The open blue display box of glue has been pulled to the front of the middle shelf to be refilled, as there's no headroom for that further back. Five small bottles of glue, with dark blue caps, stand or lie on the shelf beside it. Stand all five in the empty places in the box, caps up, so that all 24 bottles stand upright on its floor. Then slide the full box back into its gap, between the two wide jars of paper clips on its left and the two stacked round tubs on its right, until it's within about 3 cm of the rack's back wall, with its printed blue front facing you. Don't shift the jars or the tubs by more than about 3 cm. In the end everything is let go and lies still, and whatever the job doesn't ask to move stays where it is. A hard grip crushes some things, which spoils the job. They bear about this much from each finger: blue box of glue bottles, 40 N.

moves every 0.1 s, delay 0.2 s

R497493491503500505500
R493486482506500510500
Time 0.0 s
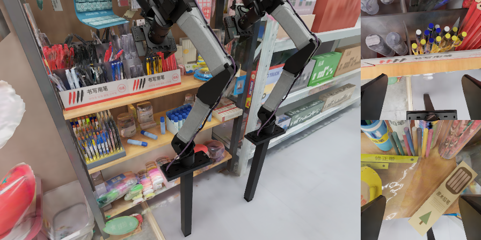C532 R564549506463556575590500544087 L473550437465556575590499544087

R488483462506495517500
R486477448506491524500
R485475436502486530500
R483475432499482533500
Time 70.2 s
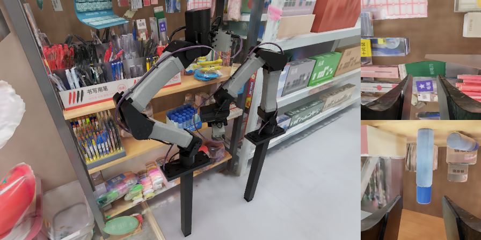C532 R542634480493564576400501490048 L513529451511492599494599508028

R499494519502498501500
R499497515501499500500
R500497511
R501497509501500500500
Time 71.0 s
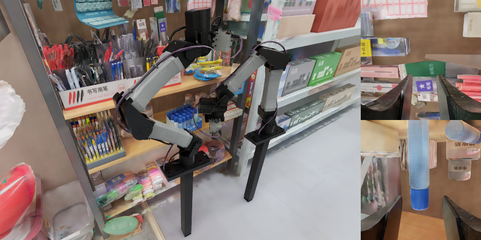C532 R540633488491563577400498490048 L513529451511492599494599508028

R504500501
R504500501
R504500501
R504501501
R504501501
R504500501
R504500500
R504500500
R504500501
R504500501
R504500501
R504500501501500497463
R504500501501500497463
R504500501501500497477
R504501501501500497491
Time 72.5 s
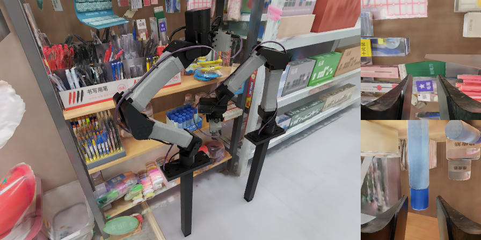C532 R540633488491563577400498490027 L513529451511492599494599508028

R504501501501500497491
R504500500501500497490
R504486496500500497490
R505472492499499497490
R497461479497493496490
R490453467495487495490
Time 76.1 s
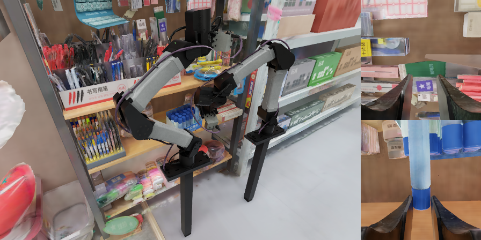C532 R521617468466567566408492461021 L513529451511492599494599508028

hold
R496509503499500500490
R491518505497500502490
R490525505497500502490
R492530505497499502490
R497533500499498500490
R499532497
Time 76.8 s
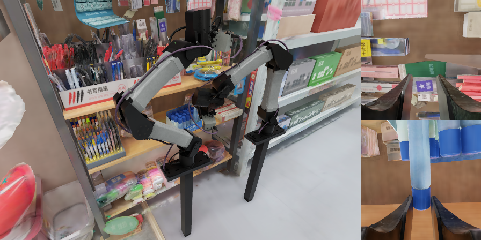C532 R520619470466566567408490463021 L513529451511492599494599508028

R499530497
R500529498
R501526498
R501525498
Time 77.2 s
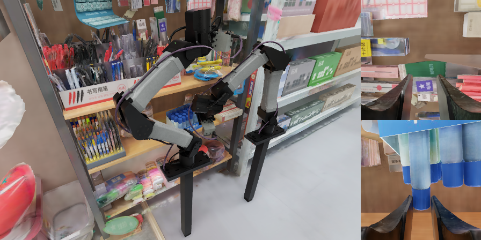C532 R519626470467566567408491463021 L513529451511492599494599508028

R501521498499499500490
R502518499499499499490
R501510499
R501503499499499501490
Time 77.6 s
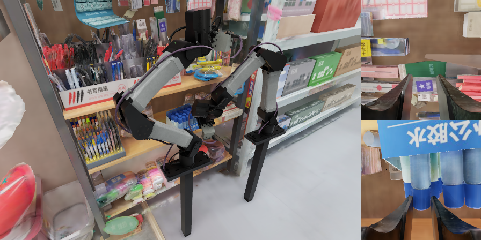C532 R519632470466566567408491463021 L513529451511492599494599508028

R501502499
R501502499
R501502499
R501502499
R501502499
R501502499
R501502499
R502503499
R502503499
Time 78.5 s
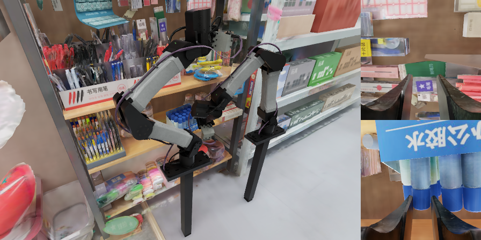C532 R519632470466566567408490463021 L513529451511492599494599508028

R501502499
R501502499
R501502499
R501502499
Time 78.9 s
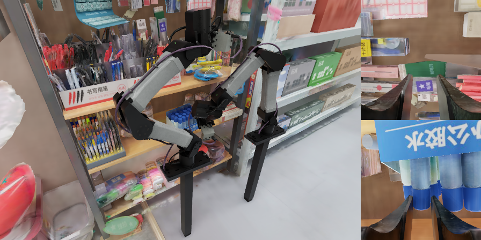C532 R519632470465565567408489463021 L513529451511492599494599508028

R501502499499499499514
R501502499499499499506
R501502499
hold
hold
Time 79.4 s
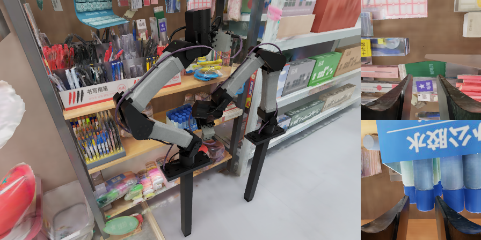C532 R519633470466566567408490462029 L513529451511492599494599508028

hold
hold
R503485498500501501500
R506472497501502502500
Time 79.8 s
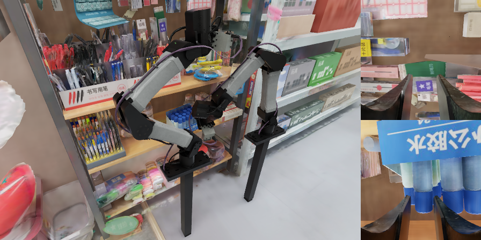C532 R519633470466566567408490462027 L513529451511492599494599508028

R509468496501503502500
R511469495500504501500
R519480497495510503500
R528488499489516505500
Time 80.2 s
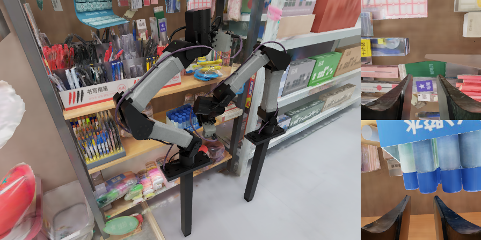C532 R520628469463566566408487462027 L513529451511492599494599508028

R531504505480527520500
R530517510472536534500
R522526511469539543500
R512530510467539548500
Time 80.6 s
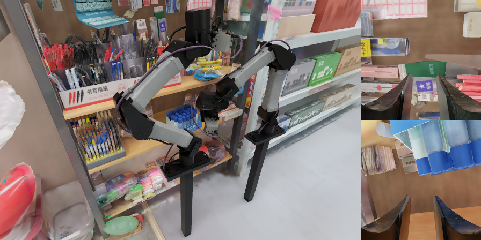C532 R525624468465569564406477473027 L513529451511492599494599508028

R498525506467537552500
R490520503467536554500
R486516504467535554500
R483513504467534555500
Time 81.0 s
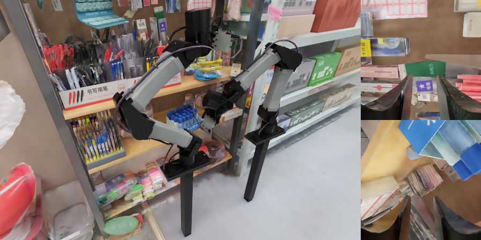C532 R535634473459572556424439523027 L513529451511492599494599508028

R483510505466533554500
R481506505466532555500
R480501506465531555500
R479497507465530556500
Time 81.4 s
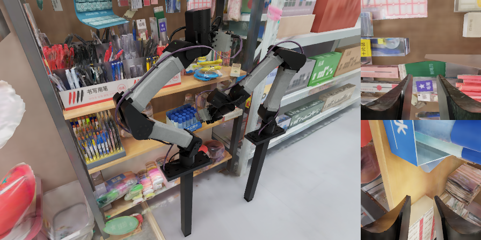C532 R535640476446566553470427561027 L513529451511492599494599508028

R479492508464528555500
R478488508464527555500
R477488509463526554500
R477489509462525552500
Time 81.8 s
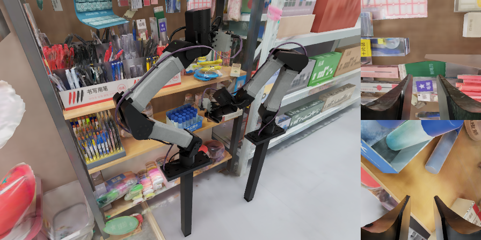C532 R536644479437557553517443581027 L513529451511492599494599508028

R477488511462522550500
R477487513464520547500
R475484516473515539500
R472482519481512532500
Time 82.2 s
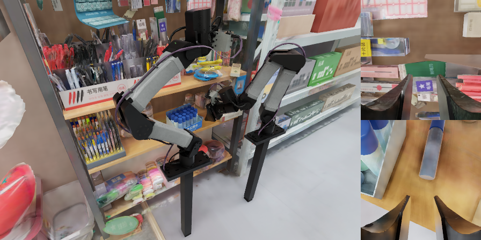C532 R534645484430545556560493580027 L513529451511492599494599508028

R477486516490507521500
R482489513496504512500
R486490508500502507500
R490493504501501503500
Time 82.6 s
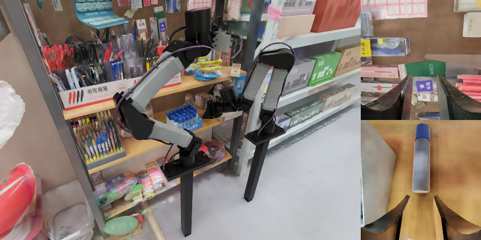C532 R533646489430542558569519569027 L513529451511492599494599508028

R491494503500501503500
R491494503500501503500
R492494504500501503500
R492494504500501503500
R492494504500501503500
R491494504500501503500
R491494504500501503500
R492495503500501503500
R494496503
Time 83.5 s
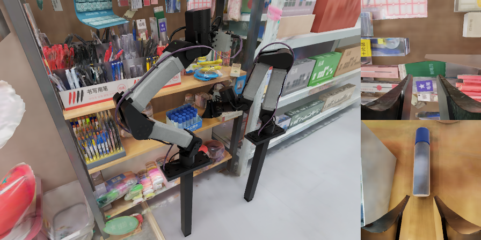C532 R532645490430541559570521569027 L513529451511492599494599508028

R494497503
R494497503
R494497503
R494497503
R494497503
R494497503
R494497503
R494497503
R494497502
R487497507499500504521
R480498511498500505521
R474500515498500505513
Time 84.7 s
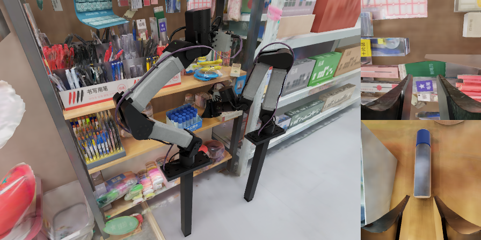C532 R531645490430541559570521569031 L513529451511492599494599508028

R471500518498500506500
R474499516500499505500
R479499514501499504500
R484498510502499504500
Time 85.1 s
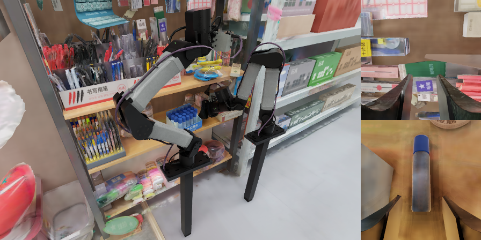C532 R528648493431543559571521567048 L513529451511492599494599508028

R487498508502499504500
R492497505502499503500
R497497501501500501500
R497497501
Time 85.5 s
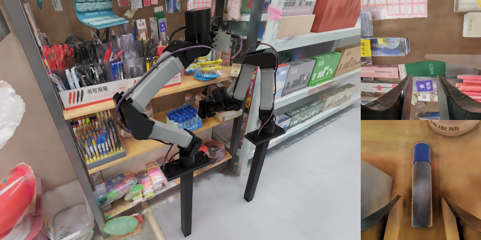C532 R525650496431543559571521567048 L513529451511492599494599508028

R497497501
R497497501
R497497501
R497497501
R497497501
R497497501
R497497501
R497497501
R497498500
R497497500
R497497501
R498497501
R498498501500500501463 L500500500500500500521
R497498501500500501463 L500500500500500500520
R497497500500500501478 L500500500500500500513
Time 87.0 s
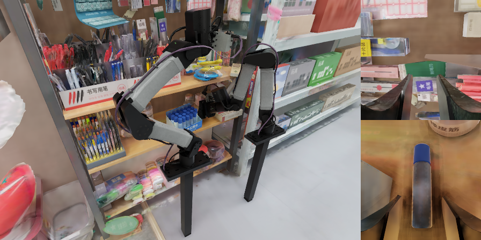C532 R525650496431543559571521567041 L513529451511492599494599508032

R497497500500500501491
R497497501500500501491
R498497501500500501491
R509498495499501499490 L512518501494508496500
R520499488499502497490 L523535503488516491500
R535499480503499491490 L535563500476523485500
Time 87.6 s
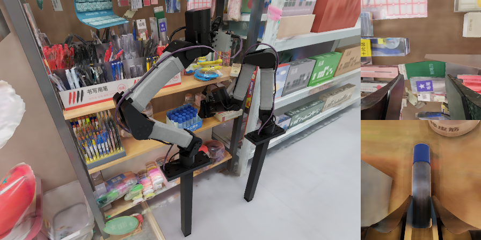C532 R525649496432543559571521567021 L513529451511492599494600508048

R546502473508495484490 L542583497466528481500
R548502469519482473490 L545597487456528475500
R547501468529470465490 L543605477448525470500
R536498467533460465490 L538600466443519467500
